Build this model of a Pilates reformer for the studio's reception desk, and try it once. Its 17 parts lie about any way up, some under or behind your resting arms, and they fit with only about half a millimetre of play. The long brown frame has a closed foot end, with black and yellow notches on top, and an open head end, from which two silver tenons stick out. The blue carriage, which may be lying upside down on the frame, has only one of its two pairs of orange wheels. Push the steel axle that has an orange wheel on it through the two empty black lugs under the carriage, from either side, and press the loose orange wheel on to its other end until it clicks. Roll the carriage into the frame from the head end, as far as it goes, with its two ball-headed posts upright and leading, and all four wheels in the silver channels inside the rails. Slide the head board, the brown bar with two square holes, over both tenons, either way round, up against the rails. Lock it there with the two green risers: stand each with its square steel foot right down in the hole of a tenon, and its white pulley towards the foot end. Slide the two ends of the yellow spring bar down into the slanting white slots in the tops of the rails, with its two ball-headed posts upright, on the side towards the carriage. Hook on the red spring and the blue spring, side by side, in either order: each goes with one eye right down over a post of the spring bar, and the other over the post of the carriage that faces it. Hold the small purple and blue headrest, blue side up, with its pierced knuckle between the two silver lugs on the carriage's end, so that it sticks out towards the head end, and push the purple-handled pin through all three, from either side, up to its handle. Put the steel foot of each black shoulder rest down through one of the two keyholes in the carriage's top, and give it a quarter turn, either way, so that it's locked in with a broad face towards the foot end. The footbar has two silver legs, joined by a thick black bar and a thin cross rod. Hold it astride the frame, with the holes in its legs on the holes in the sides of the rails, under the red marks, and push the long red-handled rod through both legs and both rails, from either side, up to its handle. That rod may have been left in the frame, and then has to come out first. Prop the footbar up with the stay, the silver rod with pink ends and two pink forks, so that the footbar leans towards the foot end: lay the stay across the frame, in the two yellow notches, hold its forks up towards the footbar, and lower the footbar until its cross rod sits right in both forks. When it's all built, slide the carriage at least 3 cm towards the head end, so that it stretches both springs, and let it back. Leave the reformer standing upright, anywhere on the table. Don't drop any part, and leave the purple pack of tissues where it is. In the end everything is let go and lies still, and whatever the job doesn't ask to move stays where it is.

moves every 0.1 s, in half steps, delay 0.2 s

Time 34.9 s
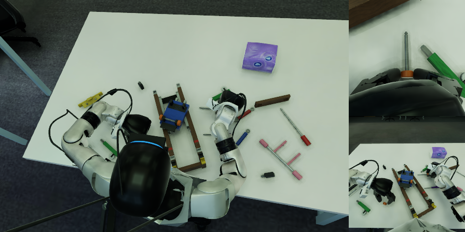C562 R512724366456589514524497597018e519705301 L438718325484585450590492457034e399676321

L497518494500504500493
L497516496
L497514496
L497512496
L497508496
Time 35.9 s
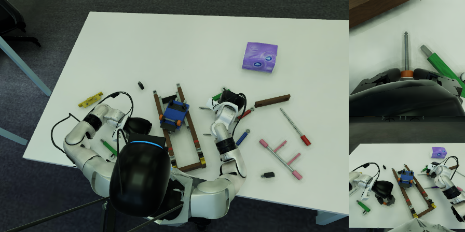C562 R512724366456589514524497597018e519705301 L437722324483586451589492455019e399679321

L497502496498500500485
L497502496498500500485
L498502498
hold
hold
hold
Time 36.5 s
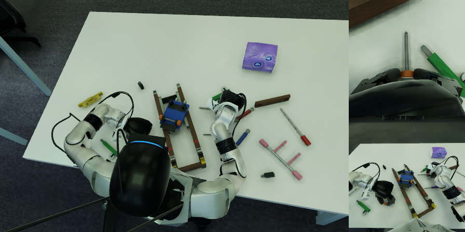C562 R512724366456589514524497597018e520705301 L437722324483585451589492455019e399679321

hold
R508476498
R514454497
R490432492505480505490
R461418489510460510490
R430422477510438522490
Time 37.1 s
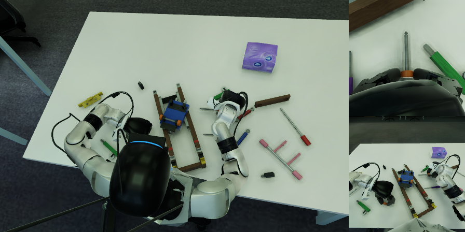C562 R512721365454588509521501598018e521704301 L437722324483585451589491455019e399679321

R416428467508430531490
R413432460505428536490
R414436455503428538490
R420426442504430542490
R421414430503430548490
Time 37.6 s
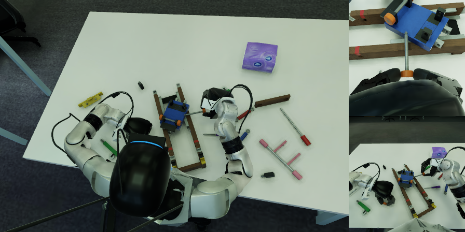C562 R496709357438577485477501597018e524702302 L437722324483585451589491455019e399679321

R429404418504434550490
R432400413502434553490
R444390409495442556490
R452384408487448561490
R462378418474462564490
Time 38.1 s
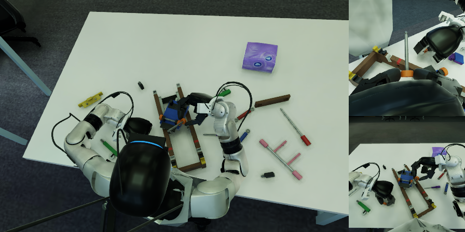C562 R478690338432549445431484571018e519702304 L437722324483585451589491455019e399679321

R468378429463468564490
R474394462449490553490
R478414490439504540490
R481460530432526515490
R482496552432536495490
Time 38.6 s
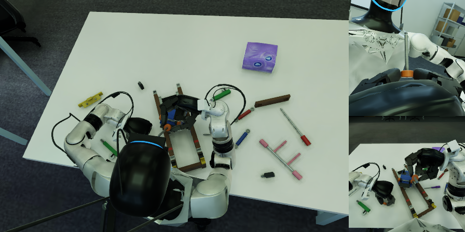C562 R470666325432499426429472565018e512700310 L437722324483585451589491455019e399679321

R489540569439544471490
R492566577447548455490
R510588571460548441490
R520598563469544435490
R535600556476542429490
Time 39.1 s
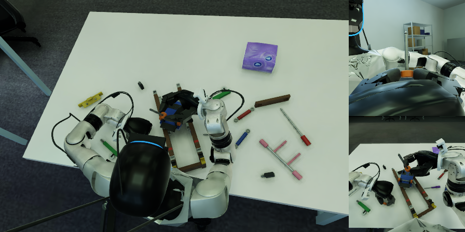C562 R468672337415485450448512585018e514696312 L437722324483585451589491455019e399679321

R541596553480540428490
R559582542484538426490e566414495
R573570529486534427490e554410494
R584560523490530429490
R590560525494530426490
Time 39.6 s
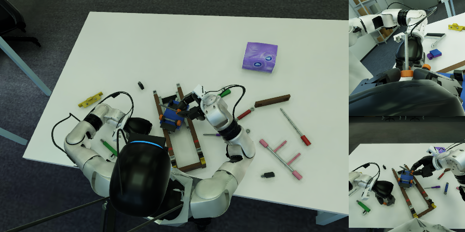C562 R480695349409536479497544590018e525683312 L437722324483585451589491455019e399679321

R585550526495526434490
R578540526497524443490
R559530519500518459490
R546514518503516471490
R527500513505510485490
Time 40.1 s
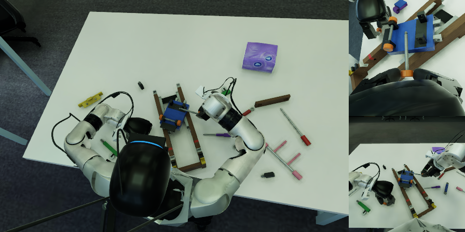C562 R495707353431571488528543586018e528672312 L437722324483585451589491455019e399679321

R514492511505506493490
R506488511506504499490
R506484511506504499490
R504484511508504500490
R504484511508504500490
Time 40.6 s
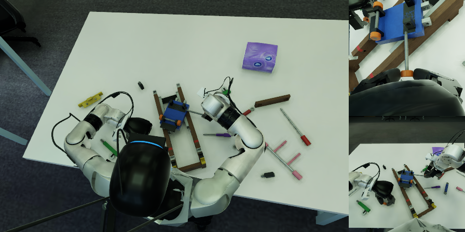C562 R499710353438578489536541584018e528670313 L437722324483585451589491455019e399679321

R504486509506502501490
R503492506
R503496504
hold
hold
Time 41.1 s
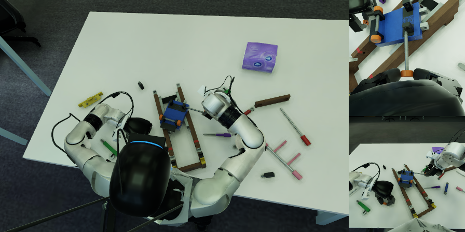C562 R499708354437578492536538585018e528670312 L437722324483585451589491455019e399679321

hold
hold
L500478500
L500454500
L518408517501476496490
L535376536500452492490
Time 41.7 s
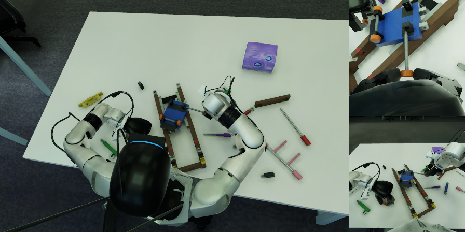C562 R500708355438578492536538585018e528669312 L436720324480585451589495454019e399676320

L549380552498430490490
L555398554493422487490
L555424561494416489490
L556436567496416491490
L554454569498416492490
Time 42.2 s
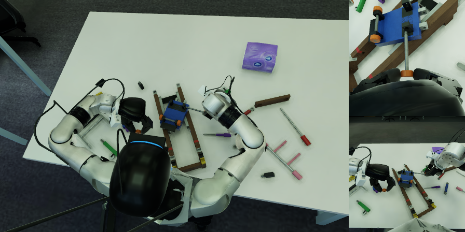C562 R500708355438578492536538585018e528669312 L446698336506587450600493498019e396663318

L553464573502416491490
L551478576504414491490
L552486578507414493490
L549504576507414495490
L546518579507414495490
